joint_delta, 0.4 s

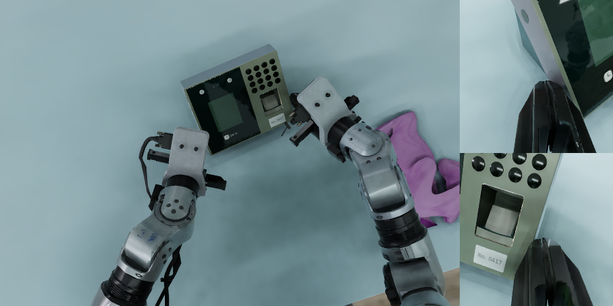R joints -31 -20 -3 -6 0 49 33, 368 -147 43, 75 35 -56, 45 -89 4, 0. L joints -42 28 -33 -7 -50 48 26, 351 22 31, 72 -35 -60, -46 -89 -3, 0. Camera 168 18 847, 18 -5 -98, -27 -96 0

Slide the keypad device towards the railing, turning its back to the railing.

R503510476505509505491500 L434439475589525471467500
